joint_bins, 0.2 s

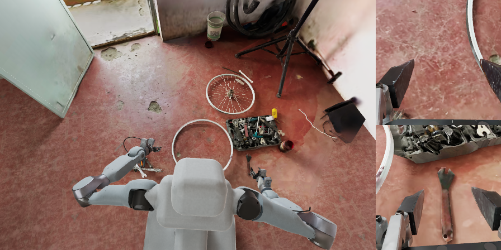R joints -119 20 18 97 66 24 10, 263 -472 153, 74 1 -67, 0 -100 -1, 58. L joints 65 -22 9 -103 -76 26 -11, 388 301 160, 45 -24 -86, -22 -96 15, 75. Camera -21 31 1557, 40 2 -92, 6 -100 0

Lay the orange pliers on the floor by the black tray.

128 128 128 128 128 128 128 145 135 137 126 127 98 122 104 189
